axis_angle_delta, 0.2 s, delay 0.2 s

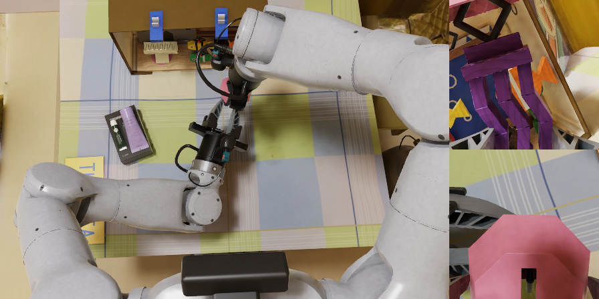R 424 -32 204, 5 15 -99, 95 -32 0, 65. L 422 -12 117, 95 -31 -4, -29 -85 -44, 30. Camera 91 11 1116, 22 -1 -98, -5 -100 0

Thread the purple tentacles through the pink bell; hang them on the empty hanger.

right position: 0.1 0.1 -0.8; rotation: 0.90 -0.29 -0.32 0.1; gripper: 5.5
left position: 0.0 0.0 0.0; gripper: 0.0
